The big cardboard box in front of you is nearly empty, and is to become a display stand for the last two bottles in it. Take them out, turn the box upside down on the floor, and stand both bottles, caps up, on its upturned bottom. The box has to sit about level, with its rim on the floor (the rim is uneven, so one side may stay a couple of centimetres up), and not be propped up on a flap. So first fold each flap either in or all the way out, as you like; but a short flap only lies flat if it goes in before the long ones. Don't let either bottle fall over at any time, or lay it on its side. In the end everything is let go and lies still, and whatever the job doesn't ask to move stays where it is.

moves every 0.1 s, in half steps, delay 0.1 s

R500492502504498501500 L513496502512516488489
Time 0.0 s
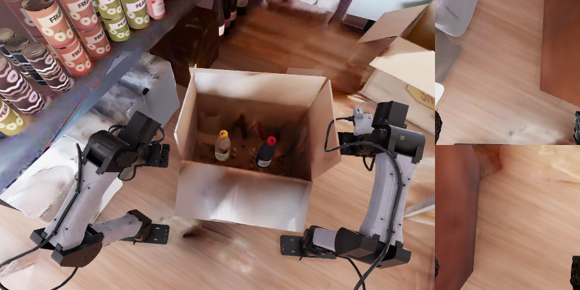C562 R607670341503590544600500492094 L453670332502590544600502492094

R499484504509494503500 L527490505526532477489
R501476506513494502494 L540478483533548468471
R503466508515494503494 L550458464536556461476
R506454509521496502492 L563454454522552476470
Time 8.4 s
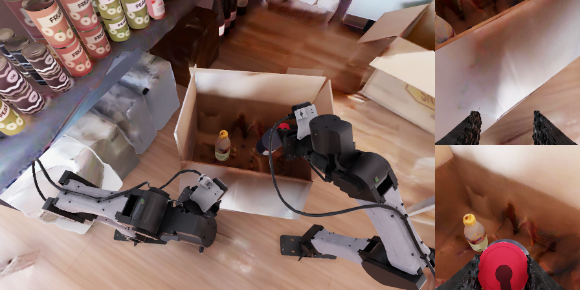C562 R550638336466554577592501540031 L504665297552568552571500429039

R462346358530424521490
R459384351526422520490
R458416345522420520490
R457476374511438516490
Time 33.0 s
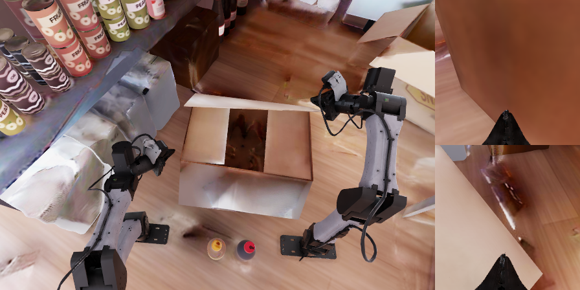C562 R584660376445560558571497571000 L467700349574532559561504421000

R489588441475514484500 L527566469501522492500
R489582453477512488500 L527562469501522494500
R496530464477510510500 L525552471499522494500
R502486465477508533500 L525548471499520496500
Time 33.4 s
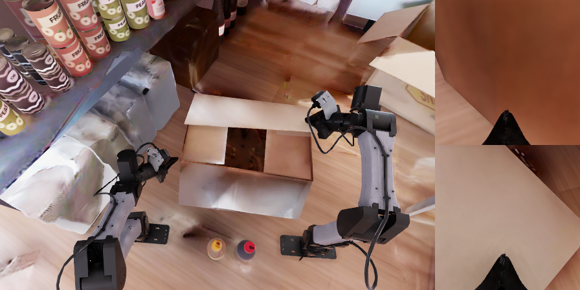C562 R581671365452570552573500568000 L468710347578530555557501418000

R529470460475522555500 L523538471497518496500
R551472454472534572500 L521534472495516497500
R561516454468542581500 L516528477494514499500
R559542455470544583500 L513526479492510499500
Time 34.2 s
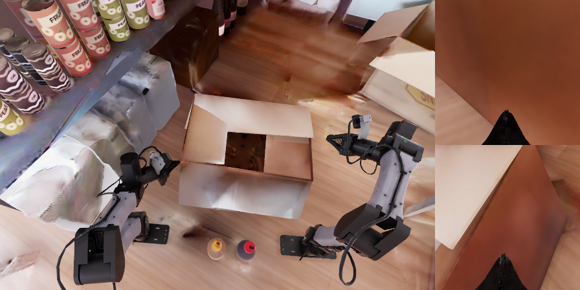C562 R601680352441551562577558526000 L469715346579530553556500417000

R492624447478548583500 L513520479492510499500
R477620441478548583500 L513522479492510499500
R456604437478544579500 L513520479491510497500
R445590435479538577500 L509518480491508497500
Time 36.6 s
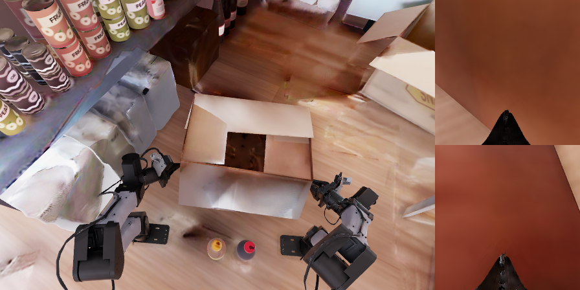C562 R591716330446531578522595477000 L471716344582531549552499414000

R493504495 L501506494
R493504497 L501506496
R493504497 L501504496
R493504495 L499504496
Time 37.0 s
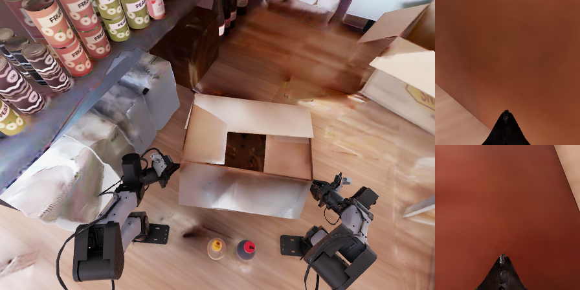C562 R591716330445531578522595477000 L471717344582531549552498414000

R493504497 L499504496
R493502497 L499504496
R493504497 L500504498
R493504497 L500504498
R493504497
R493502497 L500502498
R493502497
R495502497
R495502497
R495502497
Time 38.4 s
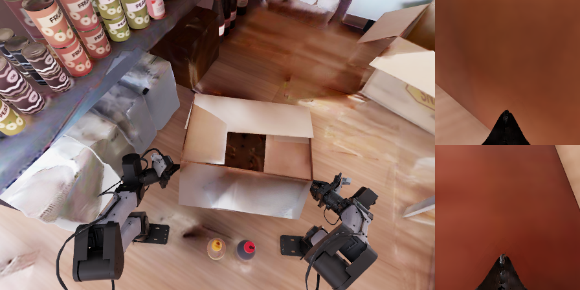C562 R591717330445531578521595477000 L471717343582532548551497414000

R495502497
hold
hold
hold
hold
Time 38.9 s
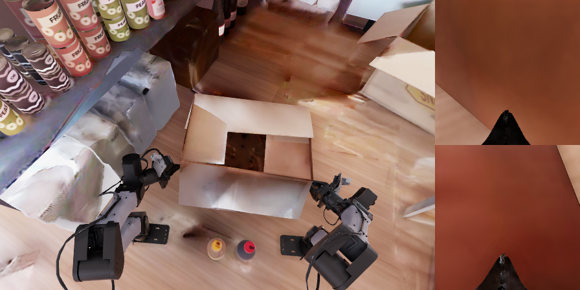C562 R591717330444530578520595478000 L471717343582532548551497414000

R486500501496500503500 L512500498
R474500501 L524500496501500504500
R467498500495500505500 L529498493501500504500
R472494503497500505500 L524496498501498504500
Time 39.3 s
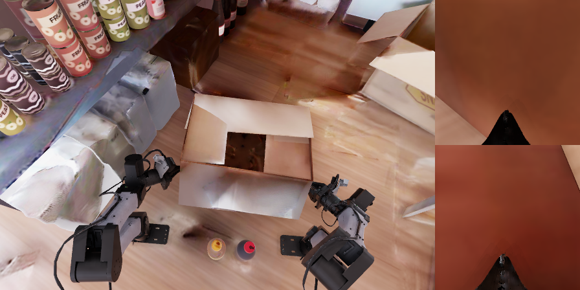C562 R587717329443529577518596478000 L474717341584532545548498412000

R471492499495496515500 L523492492497504496500
R460488491494490525500 L532488476496516491500
R441476478497478537500 L545474455499532482500
R423464467502470546500 L558460437502546475500
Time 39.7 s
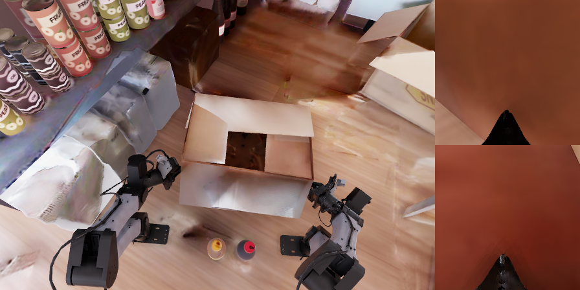C562 R586717329444529578517596477000 L475717341582534546549499413000

R422416486507460541500 L562410458508548476500
R421368502515452536500 L566360482514550475500
R421316533516448532500 L575308513514550475500
R420282551517444527500 L583274530516554475500
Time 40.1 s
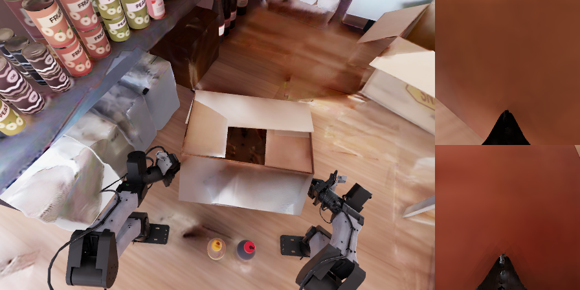C562 R586711333443529577517596477000 L475711345581534548551500414000

R420286561513446526500 L589282533510556476500
R418300564507448527500 L596298523506560475500
R417328560505452526500 L602328514502560475500
R413344560506452521500 L608346513502562477500
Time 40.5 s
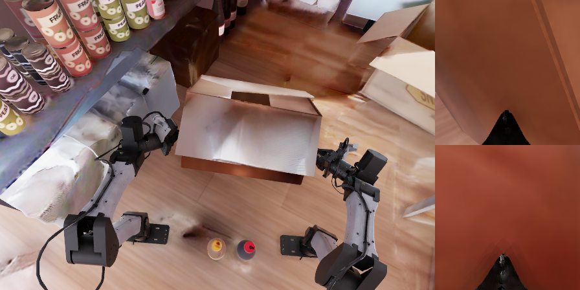C562 R587685350439526575519596481000 L477684365581531550552504415000

R409362549510450521500 L609366498502562477500
R403376538511450518500 L610378490504562477500
R399392504511450518500 L604396459506560477500
R395396482515450518500 L603404439508560476500
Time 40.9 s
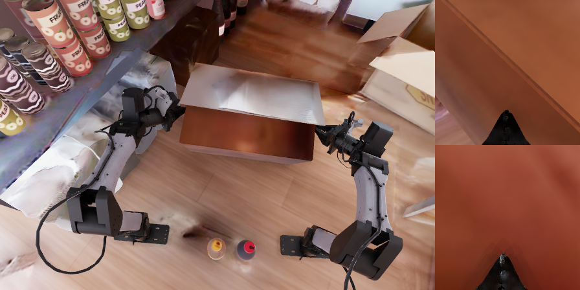C562 R589674365439528574517596478000 L479673379581533549551501414000

R394410452519450517500 L595420410510560476500
R392424432521448516500 L591432396514558475500
R392462418521446516500 L587468387514558475500
R391500406522448518500 L583502377516558477500
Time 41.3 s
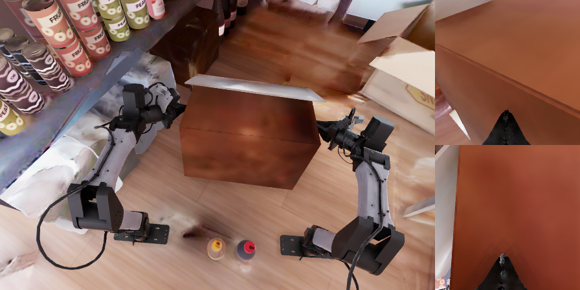C562 R589674366440529574516596475000 L479673379581534547551498414000

R395532411518448519500 L583528385514556475500
R400556429510450521500 L583544400512556476500
R428552462501464514500 L564542438503538483500
R454560480488482510500 L540562464487520494500
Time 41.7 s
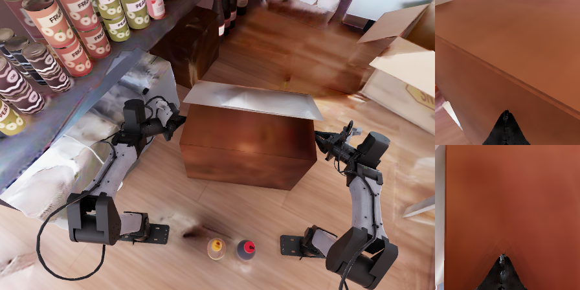C562 R589680360441524577518597483000 L479680373583529549550504413000

R500500500500500500500 L500500500500500500500
R500500500500500500500 L500500500500500500500
R489484496 L511492492
R489484496 L511492492
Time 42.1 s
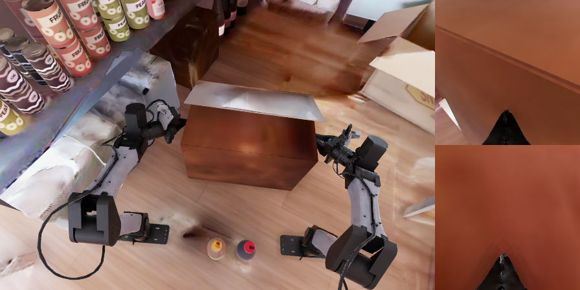C562 R590683359442525578517597482000 L479682372583528548549504413000

R489486498 L497494496
R489484498 L474498503
R489486498 L462500505500500500500
R489484498 L469498506
R489484498 L483496505
R489484498 L495494505
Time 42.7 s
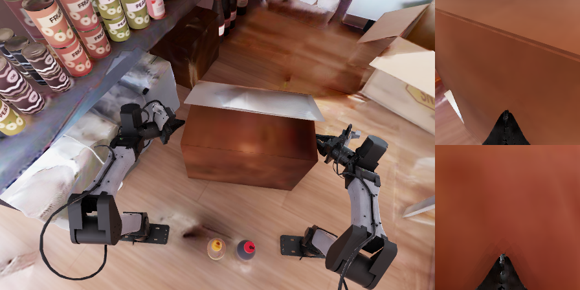C562 R590683359442525577517597481000 L476683371583529547548503413000

R489484498 L495492507
R489484498 L494492509
R489484498 L494492509
R491484497 L494492509
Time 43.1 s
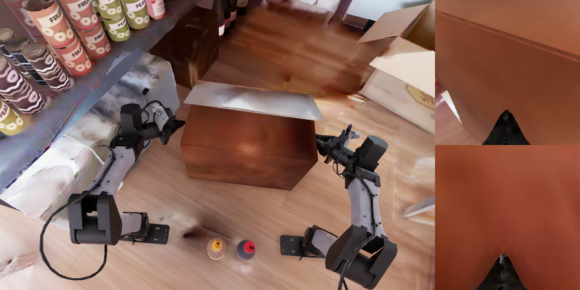C562 R590683359442525577517597481000 L476683371584529546547503412000

R492486499 L494492511
R494486501 L494492509
R496488503 L494492509
R496488503 L494492511
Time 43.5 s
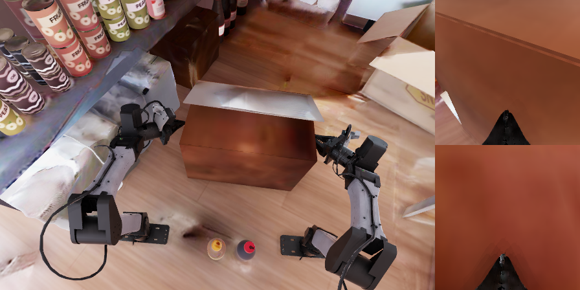C562 R589683359442525577517597481000 L476683371584529546547503412000

R496488503 L494492509
R496488503 L494492509
R496488503 L494492511
R496488503 L494492509
R499488504 L494492509
R501490504 L494492511
R501490504 L494492509
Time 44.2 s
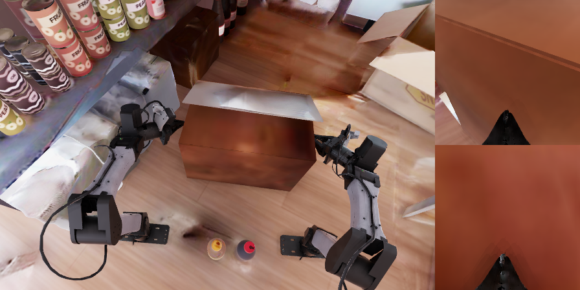C562 R589683359441525577517597481000 L476683371584529546547503412000

R501490504 L494492509
R501490504 L494492509
R503490504 L494492511
R503490504 L494492509
R503490504 L494492509
R503490504 L494492509
R503490504 L494492509
R515496503 L494492509
R541502503502502498500 L496492509
R553506501 L497492509
R545510502 L499494506
R529518501 L501498504
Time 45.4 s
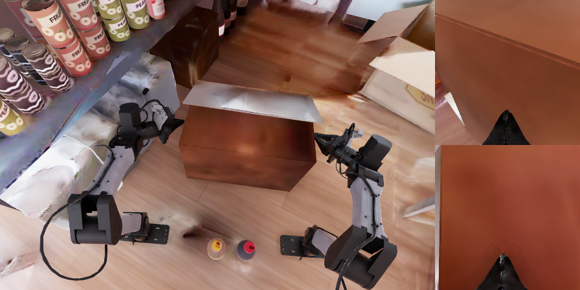C562 R592681359441524577517597483000 L475682372584528547548504412000

R514518499
R514516501
R515516503
R517516505
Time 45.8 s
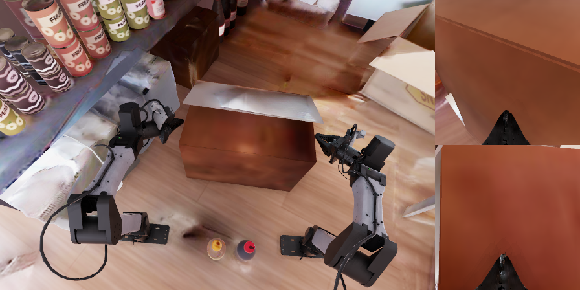C562 R593681358440524577517597483000 L475682372584528547548504412000

R517516505
R517516505
R517516505
R519516505
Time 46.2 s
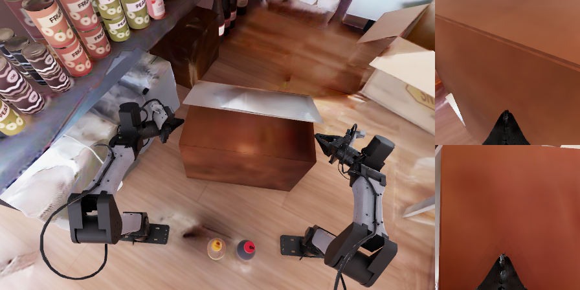C562 R593681358440524577517597484000 L475682372584528547548504412000

R517516505
R517516505
R517516505
R519516505496504501500
R511532484514494477500 L489510498504494497500
R506550464532482454500 L481518493505488495500
R500574445545476435500 L472544481507480493500
R498590431552474426500 L468560467505474493500
R493596428553474423500 L471562461507474493500
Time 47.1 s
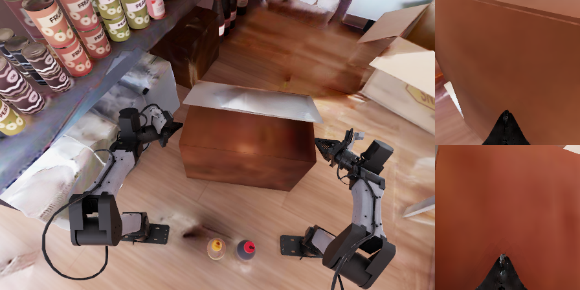C562 R592686354439524575538593501000 L473688370582528550551502414000

R489594431553474423500 L473556462509474492500
R491586441543480435500 L479550465507478493500
R493578448533486445500 L486546468505480493500
R501554469517494469500 L492524479505488495500
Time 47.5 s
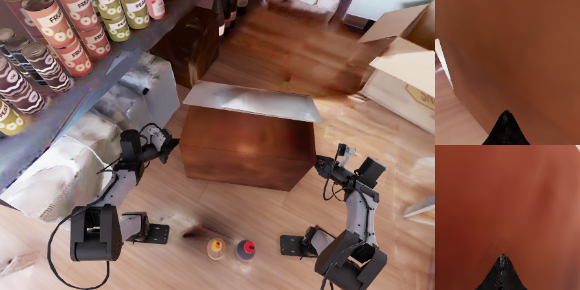C562 R590697344439527574565570528000 L471701361579527556558498419000

R506538487503500485500 L498510486506496497500
R511528494497504496500 L499496494508498499500
R511528494494506499500 L499496496506498499500
R511528494494506499500 L499498494506498499500
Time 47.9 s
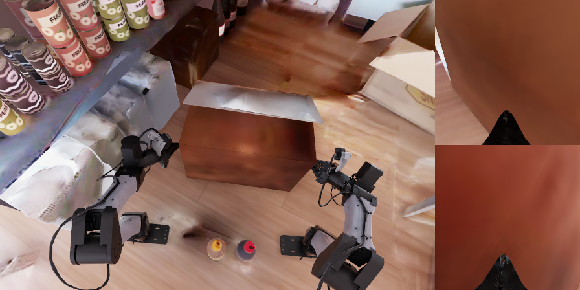C562 R589699342439528574571562535000 L471703359578527557560497420000

R511528494494506501500 L499498494506498499500
R511528494494506501500 L499498494506498499500
R511528494492506501500 L499498494506498499500
R511528494494506501500 L499498494506498499500
R511528494494506501500 L499498494
R511528494494506501500
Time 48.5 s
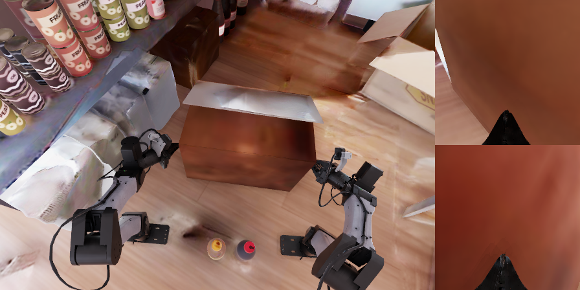C562 R589699342439528574571561535000 L471703359578526557560498420000

R511528494494506501500
R511528494494506501500
R509524496494504499500
R506516499
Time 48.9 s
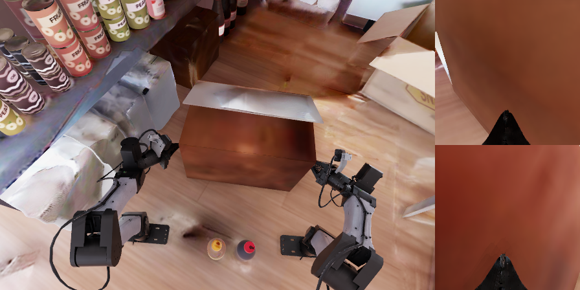C562 R590701342440528575571562534000 L471703359578525558560499420000

R504512501
R504510499
R504510499
R504510499
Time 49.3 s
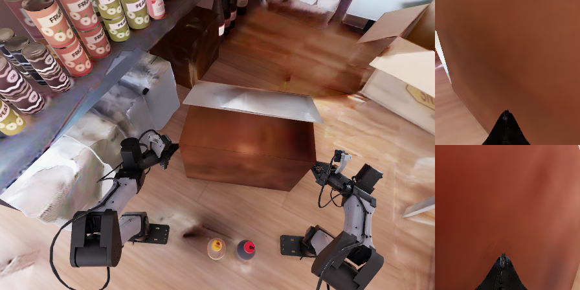C562 R590701342440528575571562534000 L471703359578525558560498420000

R504510499494504501500
R504510499494504501500
R502508500
R502508500
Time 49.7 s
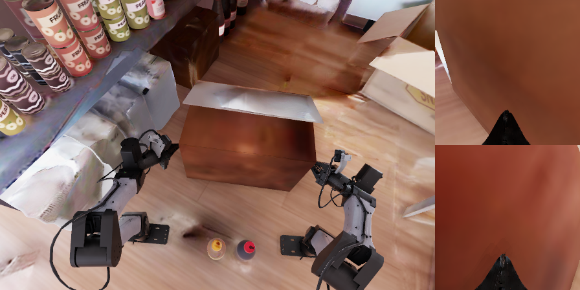C562 R590701342440529575571561534000 L471703359578525558560499420000

R502508500
R502508500
R502508500
R502508500
R502508500
R502508500
R502506500
R500504500
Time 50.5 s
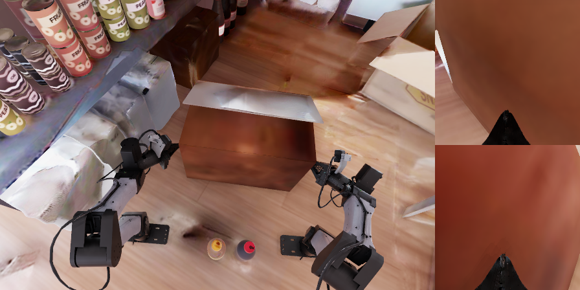C562 R590702342441529575572561533000 L470703359578525558560499420000

hold
hold
hold
hold
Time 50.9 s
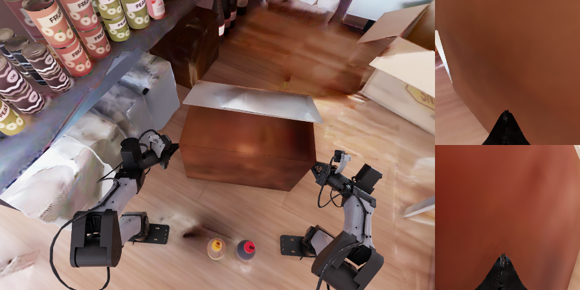C562 R590702342441530575572562532000 L470703359578525558560499420000

R486502502 L514500499
R474500503 L526500497
R466496502502496502500 L535498492500502500500
R464484504506494501500 L537496489500504498500
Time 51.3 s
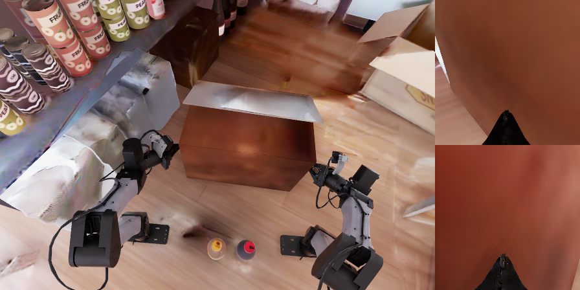C562 R588704341441531574570565529000 L473703358578525558560499420000

R461478497509486506500 L538492477499514494500
R448476485509478515500 L545490466499526492500
R427462468511462525500 L559478443502544487500
R407450456514448532500 L577466419505560483500
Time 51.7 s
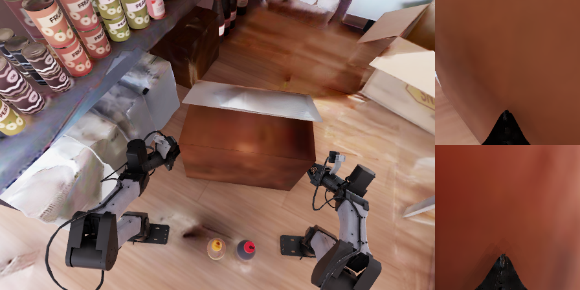C562 R586704342441531575570565529000 L475703357578525557560498420000

R407406470519446529500 L580418437513560483500
R408364486525442524500 L585370452519562482500
R410324510524442522500 L591330475519562482500
R411298526524440522500 L600300490521566482500
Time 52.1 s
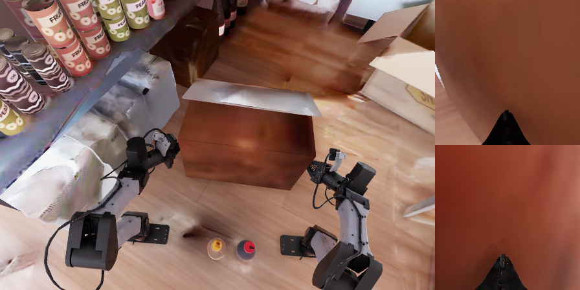C562 R586699344441530575571564530000 L475699360577525559561499421000

R410316529518440523500 L606322493515568483500
R407344525513440524500 L610360488506568487500
R404372517509442525500 L610396478500568490500
R399380512511442525500 L612408469500568490500
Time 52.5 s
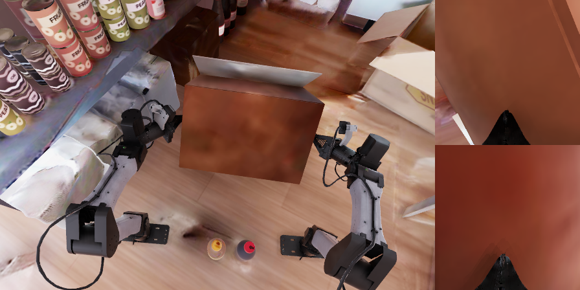C562 R588679358440528575571561535000 L477676374578518560560504420000

R396390497512442522500 L612418455502568489500
R394390487518440521500 L610424444506566489500
R393408479522440520500 L610448433506568487500
R390424477526438520500 L612466433508568486500
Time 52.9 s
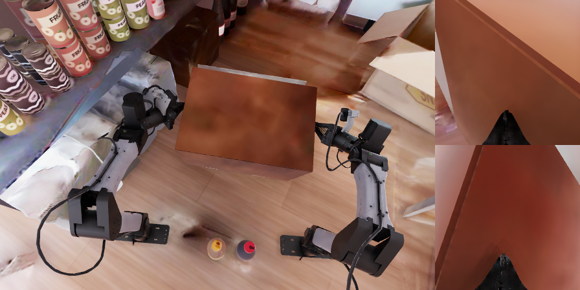C562 R589675366440531574570564530000 L478670382578521559560502420000

R389460483526438520500 L613500441508568486500
R389486492530438517500 L616520446512568486500
R387516506530438517500 L622538458516568485500
R385534517527436515500 L628556465516568485500
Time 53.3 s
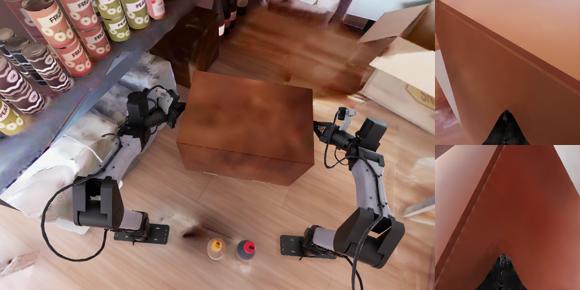C562 R589682370439531573569566530000 L479679387578523558560499420000

R385526519525438516500 L629552462514568485500
R386536508515442518500 L633548449510572486500
R417548501501462514500 L600560456495552493500
R445560500488482510500 L564582470478532500500
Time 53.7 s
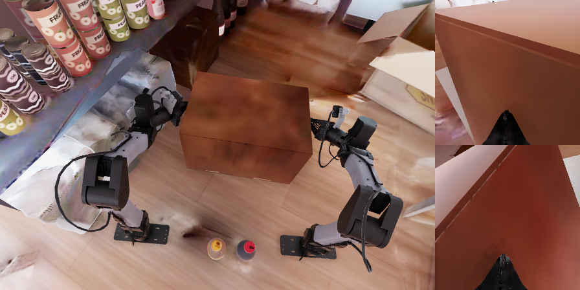C562 R591689379438525574570561538000 L480686396578517560560505421000

R500500500500500500500 L500500500500500500500
R500500500500500500500 L500500500500500500500
R496492501 L506500497
R496492499 L508498497
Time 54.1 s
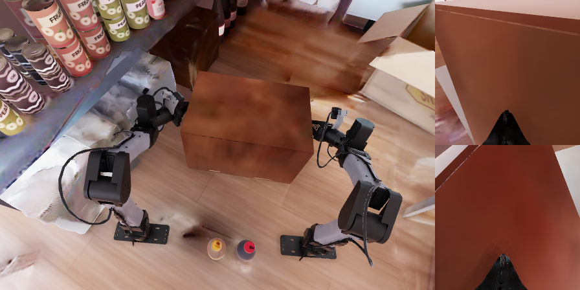C562 R592692380439526575570562535000 L481688397578517560560505420000

R496492499 L507498495
R496492499 L509498494
R496492499 L509498494
R494492499 L509498494
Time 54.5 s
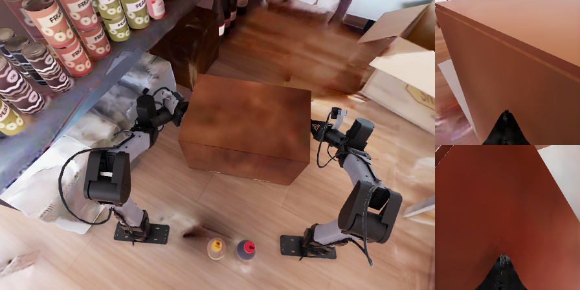C562 R592692380439526575570562535000 L481688397578517560560505420000

R501488492504496497500 L509498494
R514478475508496490500 L509498494
R528466450515492483500 L509498494
R534450431522490476500 L509498494
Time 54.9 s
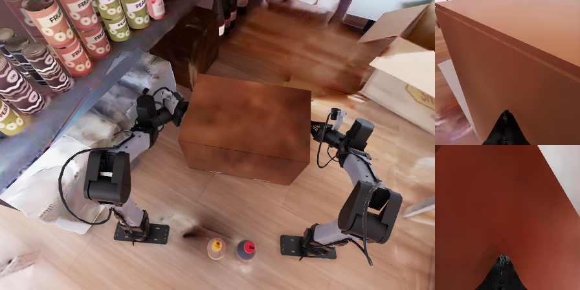C562 R592692378439528574571562535000 L481688397578517560560505420000

R529444424526488473500 L507498495
R511454437520486478500 L507498495
R497472460514486485500 L507498495
R490482479509488492500 L507498495
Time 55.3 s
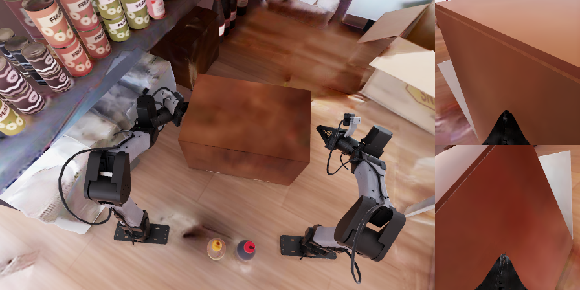C562 R599687369441528576576551540000 L481688397578517560560505420000

R492480489509492494500 L507498495
R495476495509494496500 L507498495
R495474497509494496500 L507498495
R495474497509494496500 L507498495
